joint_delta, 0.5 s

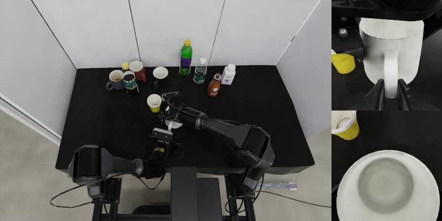R joints 57 102 -81 -24 60 60, 286 -16 135, 41 2 -91, 9 -100 2, 89. L joints -82 96 -37 -83 -57 41, 218 9 118, 87 -29 -39, -32 -95 -1, 14. Camera -116 20 944, 47 0 -88, -3 -100 -2

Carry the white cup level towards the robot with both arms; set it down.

R498542601459370571487 L504630541601475306486
